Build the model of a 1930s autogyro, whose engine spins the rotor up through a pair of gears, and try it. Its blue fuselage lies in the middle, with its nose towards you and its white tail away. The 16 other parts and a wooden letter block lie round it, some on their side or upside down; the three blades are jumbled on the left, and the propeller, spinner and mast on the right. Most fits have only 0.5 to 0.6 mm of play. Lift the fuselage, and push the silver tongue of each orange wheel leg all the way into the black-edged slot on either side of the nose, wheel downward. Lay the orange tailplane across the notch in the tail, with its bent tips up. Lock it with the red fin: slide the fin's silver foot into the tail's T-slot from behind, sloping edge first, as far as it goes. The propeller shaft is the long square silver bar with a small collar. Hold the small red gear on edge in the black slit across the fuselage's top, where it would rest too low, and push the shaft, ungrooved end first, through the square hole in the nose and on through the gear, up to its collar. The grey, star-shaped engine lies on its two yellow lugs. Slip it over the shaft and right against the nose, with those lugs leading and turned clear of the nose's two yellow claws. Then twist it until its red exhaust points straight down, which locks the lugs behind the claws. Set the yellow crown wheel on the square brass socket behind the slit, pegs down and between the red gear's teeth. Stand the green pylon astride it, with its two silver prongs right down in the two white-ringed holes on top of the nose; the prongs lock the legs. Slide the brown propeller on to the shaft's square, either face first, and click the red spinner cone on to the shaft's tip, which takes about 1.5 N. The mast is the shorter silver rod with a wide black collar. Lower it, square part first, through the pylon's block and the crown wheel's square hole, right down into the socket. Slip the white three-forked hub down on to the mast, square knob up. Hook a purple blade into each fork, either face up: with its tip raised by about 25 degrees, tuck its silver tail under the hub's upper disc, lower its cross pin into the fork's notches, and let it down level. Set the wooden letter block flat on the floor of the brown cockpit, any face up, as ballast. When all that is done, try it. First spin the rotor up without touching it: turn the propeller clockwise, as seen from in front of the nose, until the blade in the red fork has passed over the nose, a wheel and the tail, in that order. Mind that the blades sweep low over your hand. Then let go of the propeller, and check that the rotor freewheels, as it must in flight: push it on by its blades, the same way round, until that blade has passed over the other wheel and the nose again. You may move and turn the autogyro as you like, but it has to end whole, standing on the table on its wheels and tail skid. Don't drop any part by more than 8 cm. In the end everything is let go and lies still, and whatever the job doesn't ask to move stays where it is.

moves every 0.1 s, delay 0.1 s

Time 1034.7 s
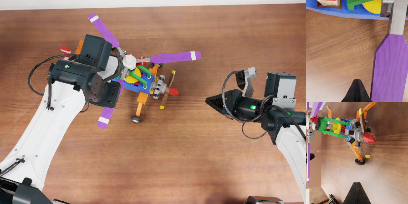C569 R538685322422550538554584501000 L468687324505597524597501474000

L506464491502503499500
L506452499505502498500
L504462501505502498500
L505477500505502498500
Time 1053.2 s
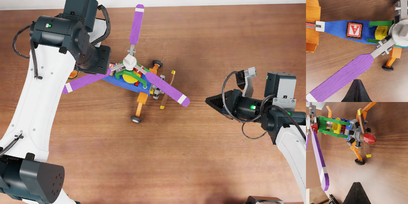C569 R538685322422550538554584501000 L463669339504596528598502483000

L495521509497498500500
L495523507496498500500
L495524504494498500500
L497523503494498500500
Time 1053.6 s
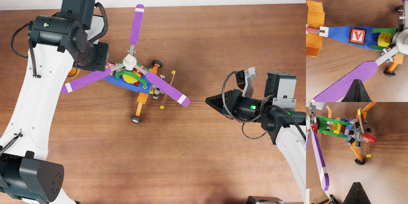C569 R538685322422550538554584501000 L462670342503595531599501484000

L498522502494499500500
L499520501495499500500
L498519501495499500500
L498520501495499500500
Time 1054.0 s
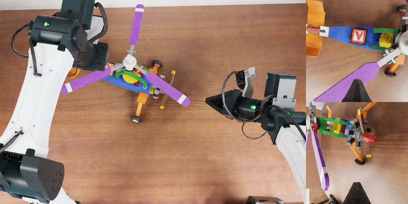C569 R538685322422550538554584501000 L462671342503595530599502485000

L499516501496499500500
L500510500
L500504500
hold
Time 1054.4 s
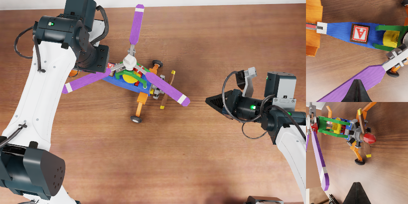C569 R538685322422550538554584501000 L461675342502596526599502485000

hold
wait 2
L488489504500496500500
L476479508500493500500
L475493511501492500500
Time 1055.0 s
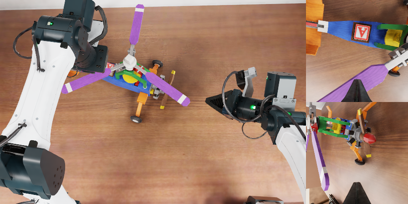C569 R538685322422550538554584501000 L459675342502597525599502487000

L481511512503494500500
L492525506502497500500
L497529498
L501520491
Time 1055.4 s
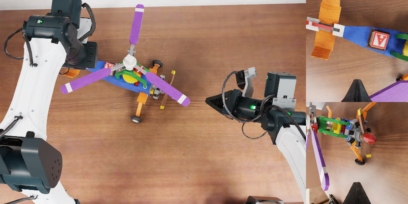C569 R538685322422550538554584501000 L453682346500597525600502494000

L502512486501501500500
L506500476502502499500
L510490471504503499500
L514485468504505499500
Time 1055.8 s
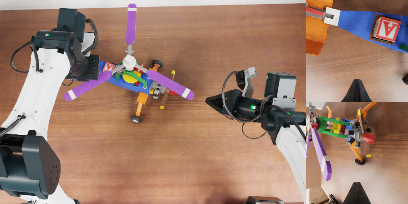C569 R538685322422550538554584501000 L452689340500597522600502494000

L520486468504507499500
L525489470504509499500
L527491471503510499500
L525491477503509499500
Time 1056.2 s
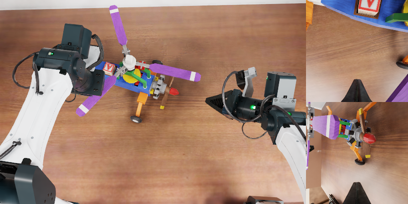C569 R538685322422550538554584501000 L458688331502597524599502487000

L521491483503508499500
L518491487503507499500
L518492488503507499500
L518491489503507499500
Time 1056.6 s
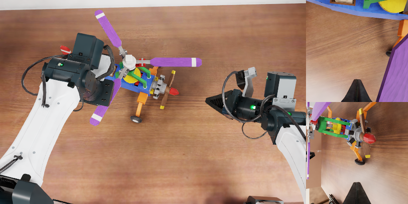C569 R538685322422550538554584501000 L464688325504597524598502478000

L519490489503507499500
L516481491503506499500
L513473491502505499500
L509460495503503499500
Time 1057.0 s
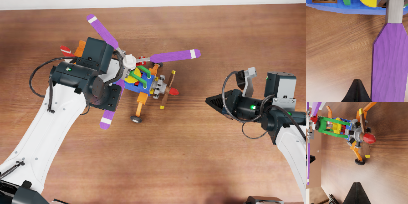C569 R538685322422550538554584501000 L468687322505597522596502473000

L508449502506502498500
L507459505507502498500
L506475504505501498500
L505485501503501499500
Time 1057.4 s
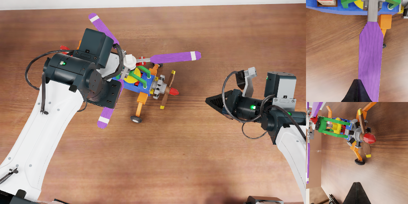C569 R538685322422550538554584501000 L469677321505597523596502472000

L505487500503501499500
L505487501503501499500
L505488501503501499500
L503490501
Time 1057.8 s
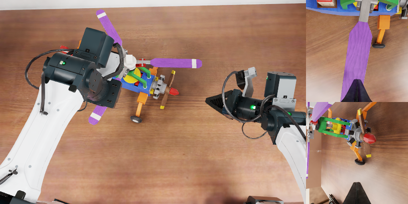C569 R538685322422550538554584501000 L470676321506597524596501471000

L502493500
L501495499
L500497499
L500498500
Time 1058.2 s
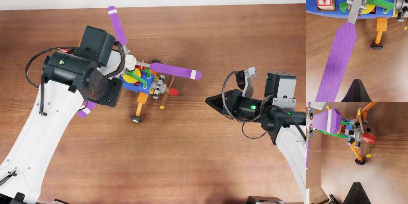C569 R538685322422550538554584501000 L471675322506597525596501471000

L500498499
L500498500
hold
hold
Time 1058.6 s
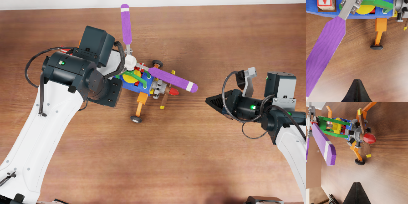C569 R538685322422550538554584501000 L471674321506597525596501471000

hold
hold
hold
hold
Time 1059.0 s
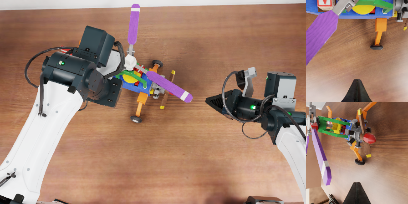C569 R538685322422550538554584501000 L471674321506597525596501471000

hold
hold
hold
hold
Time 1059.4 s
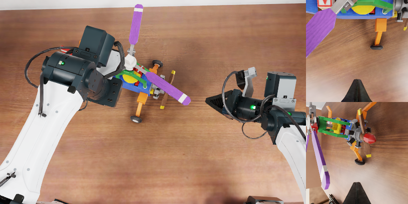C569 R538685322422550538554584501000 L471674321506596525596501471000

L495493512502498499500
L490485524505496499500
L486482534506494499500
L487495525502495500500
L486509527500495500500
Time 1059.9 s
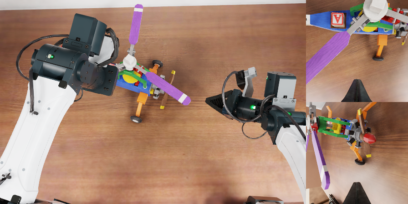C569 R538685322422550538554584501000 L468666329508593535597501476000

L485515531501495500500
L484515536503494500500
L486515530502495500500
L489515524501497500500
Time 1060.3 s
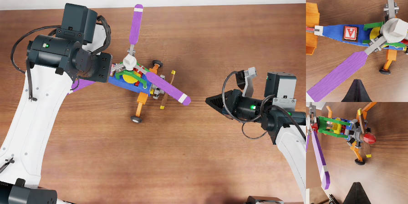C569 R538685322422550538554584501000 L464668338506592539598501482000

L491516520501497500500
L492518517
L492519513499498500500
L492522510497498501500
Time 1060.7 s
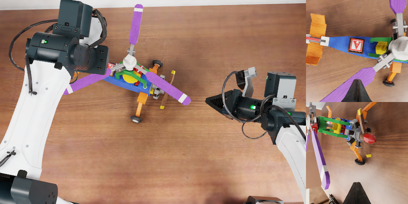C569 R538685322422550538554584501000 L463668343506590544599501485000

L493524508496498501500
L493527507495498501500
L492528508496498501500
L492528505495498501500
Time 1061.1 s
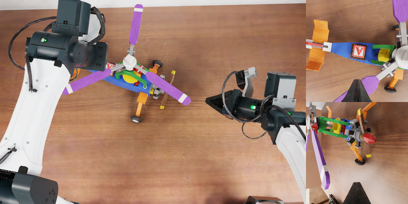C569 R538685322422550538554584501000 L462668346506588547599501486000

L494526502494499501500
L495525501494499501500
L495523501494499501500
L495523501494499501500
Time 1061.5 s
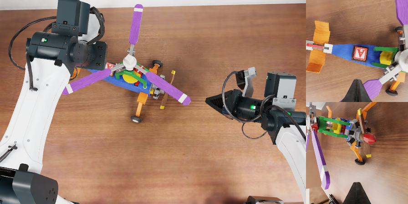C569 R538685322422550538554584501000 L462669347506588547599501487000

L495523501494499501500
L496520500495500501500
L498511499
L499503500
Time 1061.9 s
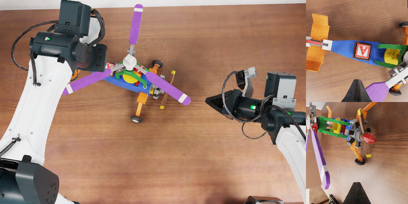C569 R538685322422550538554584501000 L460675347504591542599501488000

hold
hold
hold
hold
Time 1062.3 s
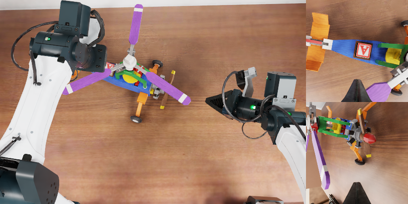C569 R538685322422550538554584501000 L460675347504591542599501487000

L501510500
L500519500
L500527495
L500526493
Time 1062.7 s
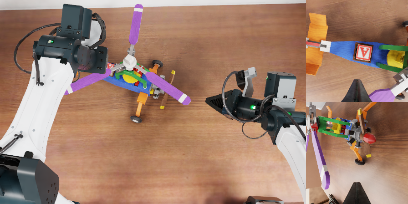C569 R538685322422550538554584501000 L460680348505590543599501487000

L503515484
L506503476501502500500
L511492469502504499500
L517485469505506499500
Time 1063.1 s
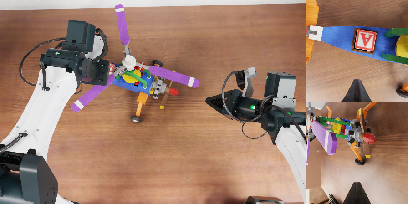C569 R538685322422550538554584501000 L460689343504592539599501486000

L520486473505507499500
L520489477503507499500
L518492482502506499500
L517493484502506499500
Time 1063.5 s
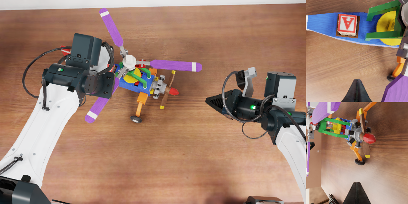C569 R538685322422550538554584501000 L466687334508591540598501479000

L517492485502506499500
L517490486503506499500
L515481488503505499500
L512472490502504499500
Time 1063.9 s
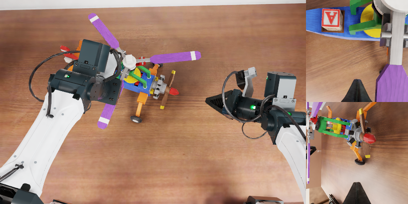C569 R538685322422550538554584501000 L470687331510591540597501474000

L508461493502503499500
L508448502506502498500
L507456505507501498500
L506471503506501498500
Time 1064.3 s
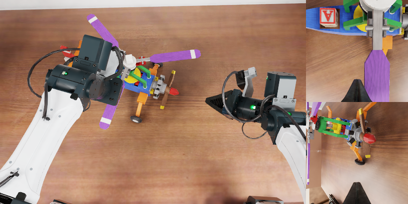C569 R538685322422550538554584501000 L471680329510592538596501472000

L504483500504501499500
L504485499503501499500
L504485499503501499500
L504485499503501499500
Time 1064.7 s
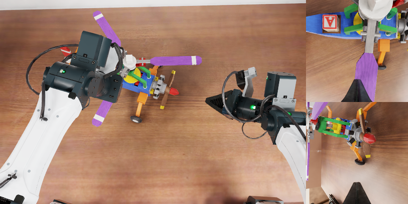C569 R538685322422550538554584501000 L471678329510592539596501472000

L504487500503501499500
L502490500
L501493500
L500496500
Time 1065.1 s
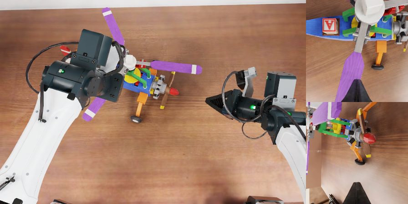C569 R538685322422550538554584501000 L472675329511591540596501471000

hold
hold
hold
hold
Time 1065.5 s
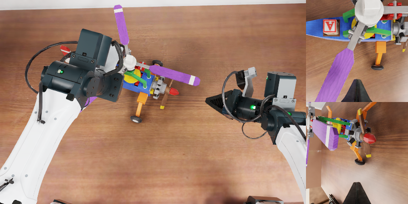C569 R538685322422550538554584501000 L472674329512591541596501471000

hold
hold
hold
hold
